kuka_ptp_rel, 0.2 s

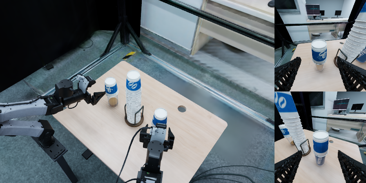R joints 30 65 27 28 -1 0, 328 -126 208, 85 49 -19, 50 -87 0, 93. L joints -10 50 21 17 -1 0, 325 250 198, 96 -17 -23, -18 -98 0, 93. Camera -97 -363 1026, 49 41 -77, 65 -76 1

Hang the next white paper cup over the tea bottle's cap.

R: GRIP(93.1)
L: PTP_REL {A1 0.12, A2 0.29, A3 0.16, A4 -0.05, A5 0.07, A6 0.20}
L: GRIP(93.6)
